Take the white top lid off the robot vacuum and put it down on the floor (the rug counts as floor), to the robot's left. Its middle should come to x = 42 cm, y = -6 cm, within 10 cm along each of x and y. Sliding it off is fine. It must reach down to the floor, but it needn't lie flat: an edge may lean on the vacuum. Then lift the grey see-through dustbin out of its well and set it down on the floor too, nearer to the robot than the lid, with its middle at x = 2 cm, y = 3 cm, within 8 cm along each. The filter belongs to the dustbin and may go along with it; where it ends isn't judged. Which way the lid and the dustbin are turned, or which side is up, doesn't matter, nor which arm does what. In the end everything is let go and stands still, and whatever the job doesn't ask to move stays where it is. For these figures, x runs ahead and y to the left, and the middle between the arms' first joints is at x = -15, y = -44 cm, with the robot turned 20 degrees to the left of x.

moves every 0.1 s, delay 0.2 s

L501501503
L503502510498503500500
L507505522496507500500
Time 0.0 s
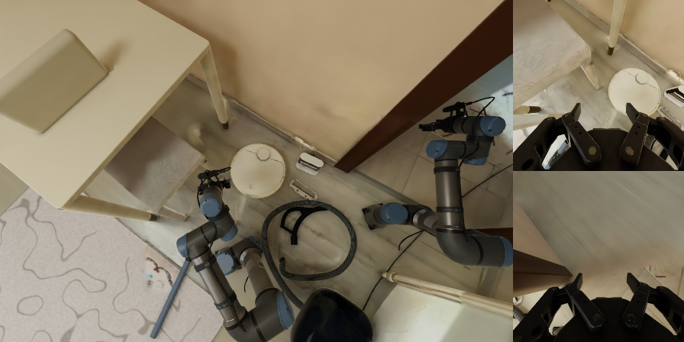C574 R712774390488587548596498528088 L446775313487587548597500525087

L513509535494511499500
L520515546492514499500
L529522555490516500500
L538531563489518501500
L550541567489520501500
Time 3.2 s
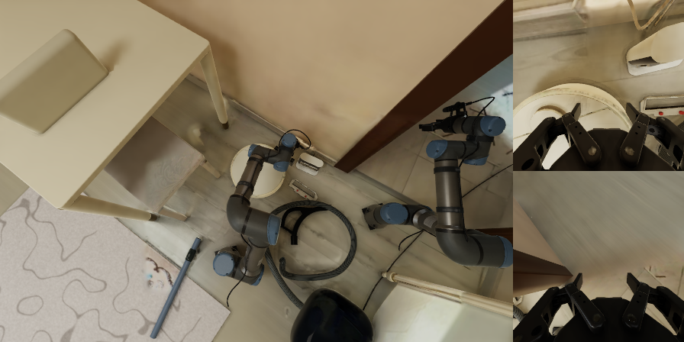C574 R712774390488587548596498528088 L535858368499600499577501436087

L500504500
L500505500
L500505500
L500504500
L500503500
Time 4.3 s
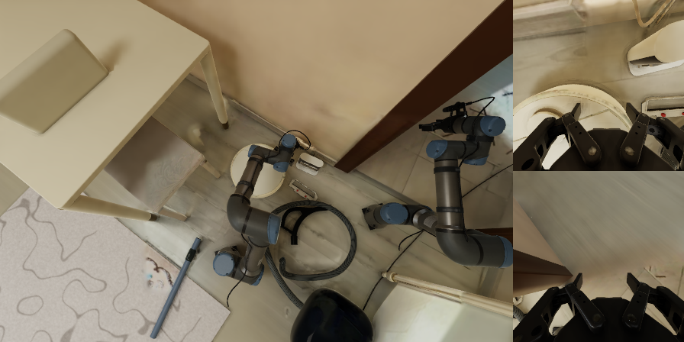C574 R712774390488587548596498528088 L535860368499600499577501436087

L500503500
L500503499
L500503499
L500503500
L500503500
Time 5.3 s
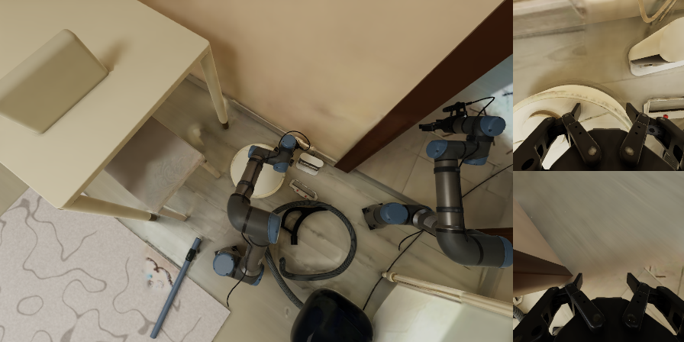C574 R712774390488587548596498528088 L535862368499600499577501436087

L500503500
L500503500
L500503500
L500503500
L500500500
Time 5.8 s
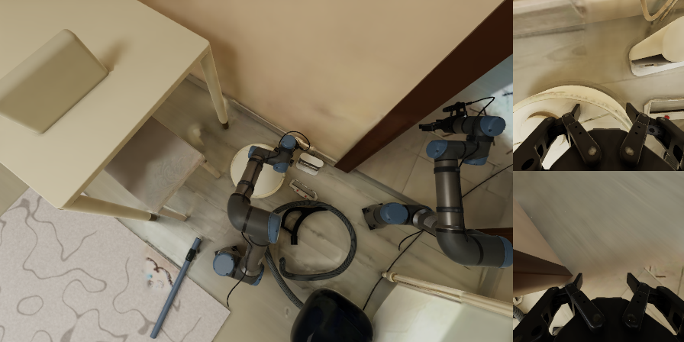C574 R712774390488587548596498528088 L535863368499600499577501436087

hold
L500499500
hold
hold
hold
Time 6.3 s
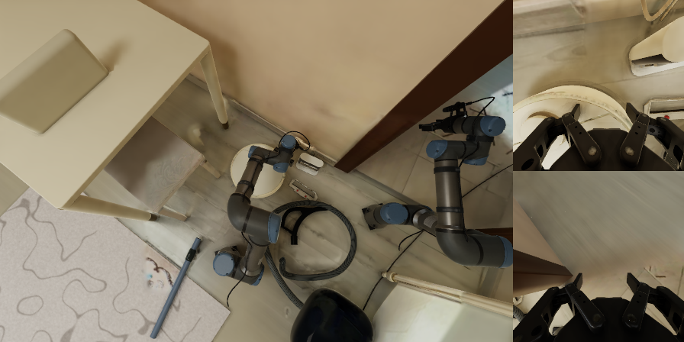C574 R712774390488587548596498528088 L535863368499600499577501436088

hold
L500500499
L499499498
L499499497
L499498498
L500498499
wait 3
R498497495498502500500 L500499496500502500500
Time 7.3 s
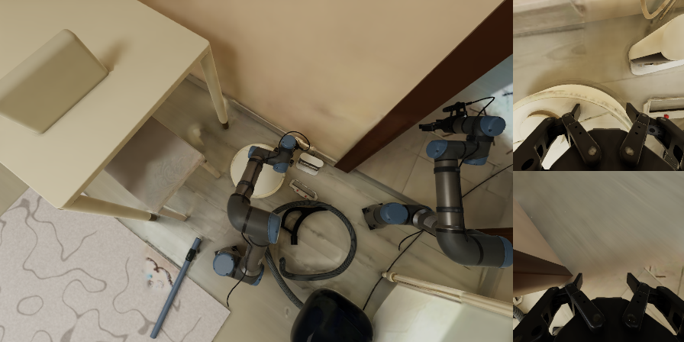C574 R712774390488587548596498528088 L535863367498600499577501436088

R496495490497505500500 L500500492500505500500
R495493488496506501500 L499500489500506500500
R495493488497506501494 L499500487500507500500
R495493488497505501494 L499499486500508500500
R494492487497506500495 L500500484500509500500
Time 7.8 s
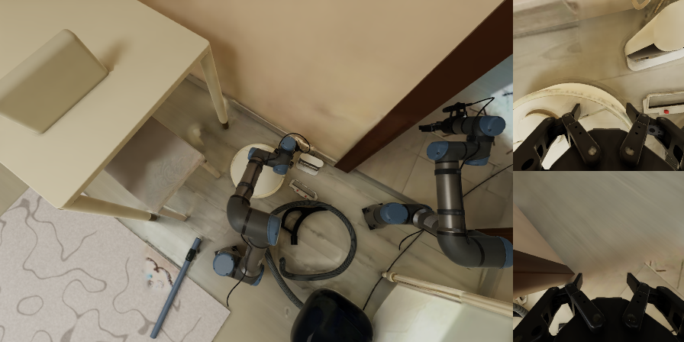C574 R711773386490589545597499523088 L535862365498600499573501432088

R496495492498504500500 L500500490500506500500
R497495493498503500500 L500500489500506500500
R497496493498503501500 L499499488500507500500
R496494491497504501500 L499499483500510500500
R496494491497504500500 L499500483500510500500
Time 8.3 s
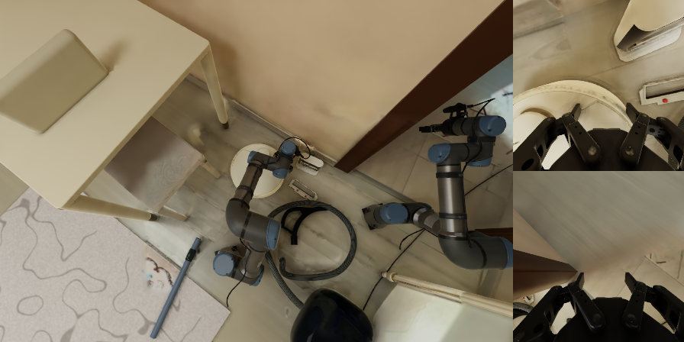C574 R709771382492590542599501516082 L535862359498600499565500424088

R498495494498503500500 L499500487500508500500
R498496493498503500494 L499500488500507500500
R497496493498503501493 L499500487500508500500
R496495491498504500494 L499500484499510500500
R496494491498504500500 L498500484499510500500
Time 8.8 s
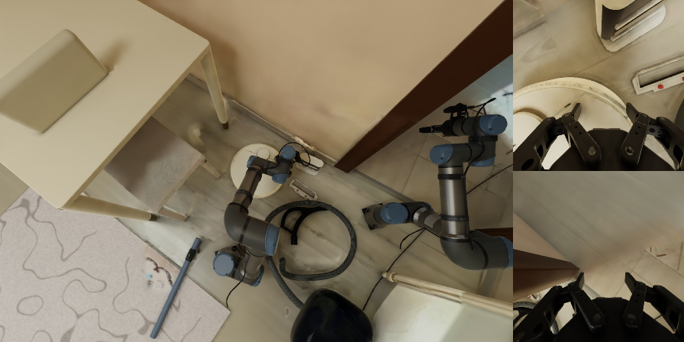C574 R707769379494592539599502511079 L534862352498600499554500416088

R497495493498503500500 L499500487500508500500
R497495493498503501500 L498500486500508500500
R497496493498504501500 L498500486500509500500
R496495491497505500500 L497499484500511500500
R496494490497504500500 L497500484500511500500
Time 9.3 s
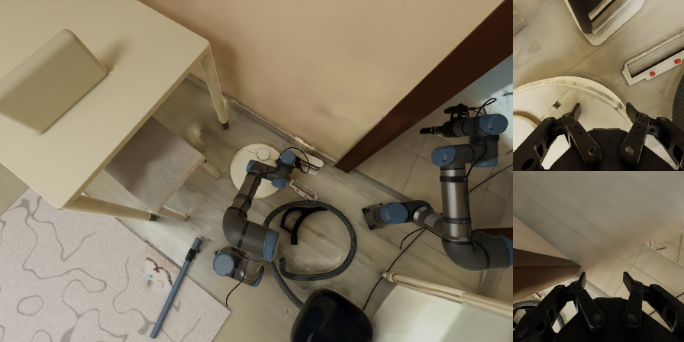C574 R706767375495593536600503505076 L534862346498600499542500409088

R497495493498503500500 L498500489500507500500
R497496493499503501494 L498500489500507500500
R497495492498504500494 L497500488500509500500
R496494490497505500494 L496500484500512500500
R496494491497504500500 L496500487500511500500
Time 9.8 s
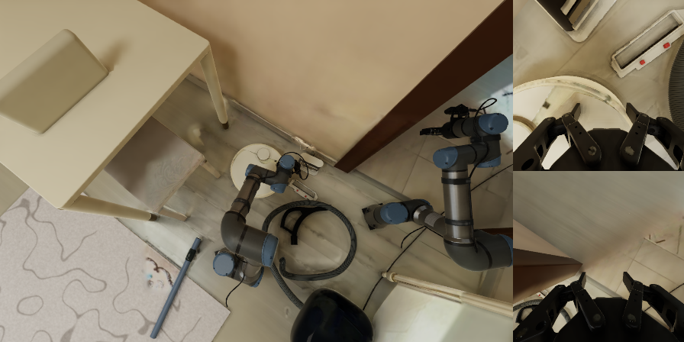C574 R704766372497595532600503499073 L532862340498600499529500404088

R496494491498504501500 L495500486500511500500
R495494489497505501500 L494500486499512500500
R495493488497506501500 L493500485499513500500
R496495491497504500500 L495500490500510500500
R497494491498504500494 L494500489500510500500
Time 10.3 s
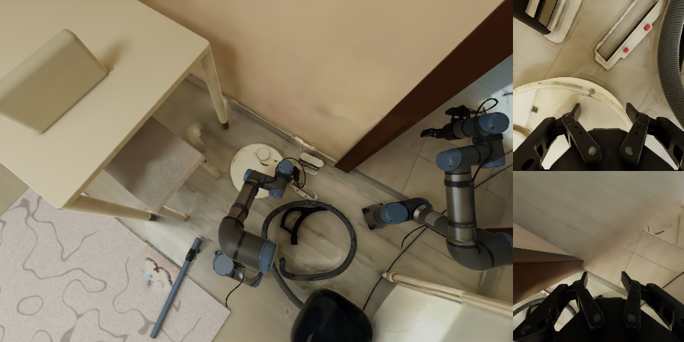C574 R702763367498596528600504492070 L530862333498600499510499401088

R496494490497504500494 L493500489500512500500
R495493488496506501494 L491500487499514500500
R494493487496506501500 L490500488500515500500
R494493487496506501500 L489500488500515500500
R494493487497505501500 L489500488500514500500
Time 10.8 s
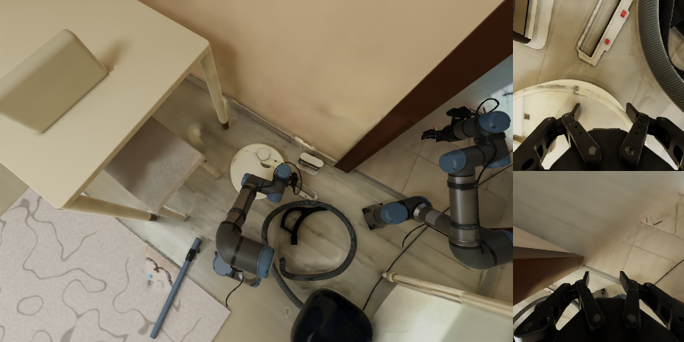C574 R701761362500597523599504484064 L527862328498600499491499400088

R495492487497506500493 L489500489500514500500
R494493487496506500493 L488500489500514500500
R495493488496506500494 L488500490500515500500
R495493488496506501500 L488499490499514500500
R494493488496506501500 L488499490499514500500
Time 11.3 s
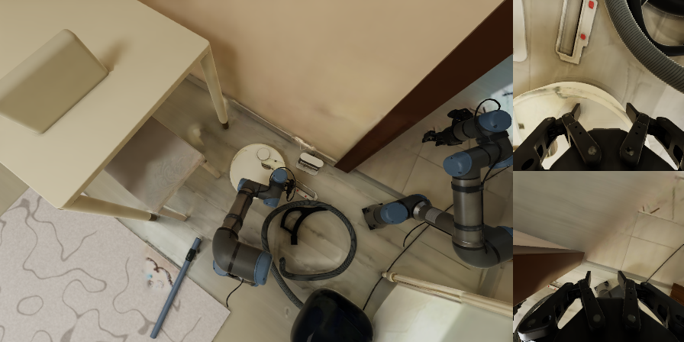C574 R698758357501598517597503475056 L523862323498600499470499405088

R494493487496506501500 L488500489499514500500
R494494488496505501494 L488501488500514500500
R494494488497506501494 L488500489500514500500
R493494489497506501494 L488500489500514500500
R495495492498504500500 L492500493500510500500
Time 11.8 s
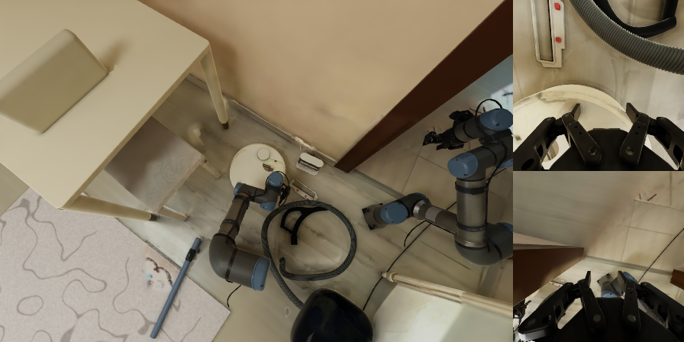C574 R696755351501599510594503466054 L517862317498600499448498415088

R496495492498503500500 L492500492500509500500
R495496492498504500500 L491500491500510500500
R493495490497506501500 L488500488500513500500
R494496492498504501500 L491500490500510500500
R494495493498504501494 L491499491500510500500
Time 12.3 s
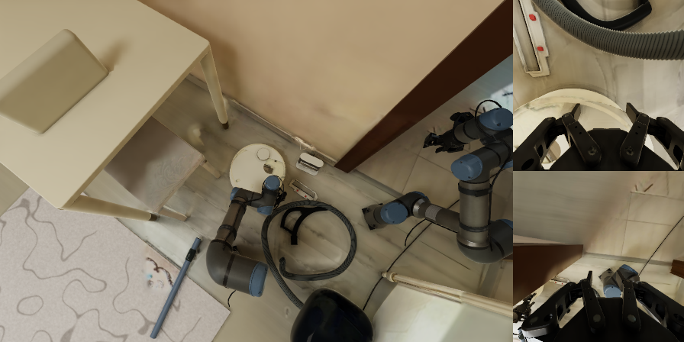C574 R694753347501600507592502460051 L513862314498600499435498424088

R493496493498504500494 L491500490500510500500
R492494491498506500494 L489500488499512500500
R493496492499504500500 L491500490499510500500
R493496492499505501500 L490500490499511500500
R491496492499505501500 L489500490500512500500
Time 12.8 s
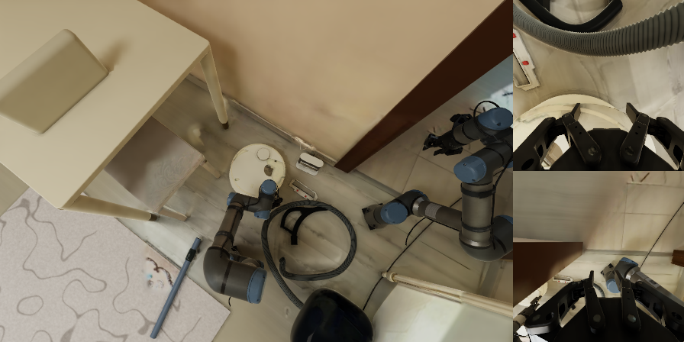C574 R690751343501600503588501452045 L509862308498600499422498438088

R490495491498506501500 L487500489500513500500
R492496493499504500500 L491500493500509500500
R492496493499505500500 L490500499500509500500
R491497493499505500500 L488500504500509500500
R489495492499506500500 L484500507500511500500
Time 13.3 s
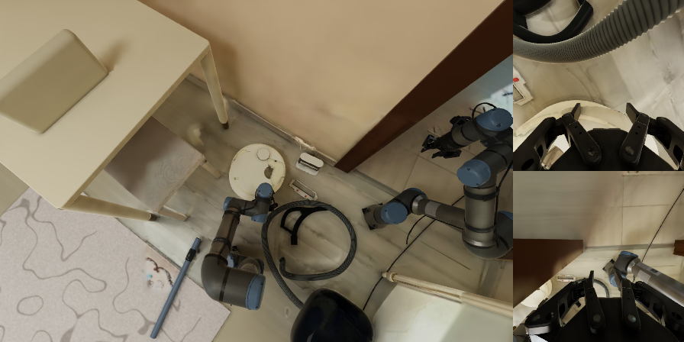C574 R686749340500600501584500446045 L504861304498600499412498452088

R492497494500504500500 L488500505500508500500
R492497495500504500500 L491500509500505500500
R492498495500504500500 L493500511
R490497494500505500500 L493500516500502500500
R490497495500505501500 L493501515
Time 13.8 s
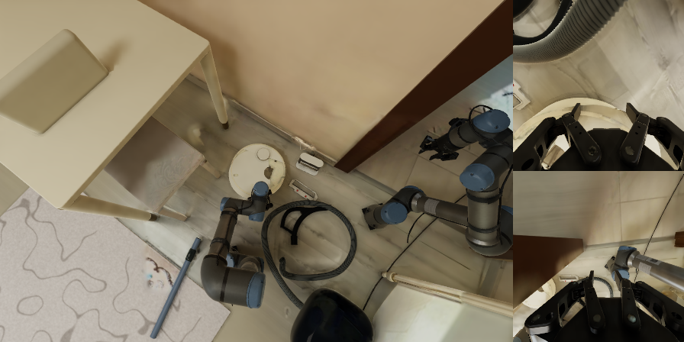C574 R682748337501600500580500439045 L499861307498600499407498463088

R493497496500504501500 L494501513500502500500
R492498496500504500500 L493500513500502500500
R491497495500503500500 L493500514
R490497495500504500500 L492500516499502500500
R491497495500504500500 L493501515
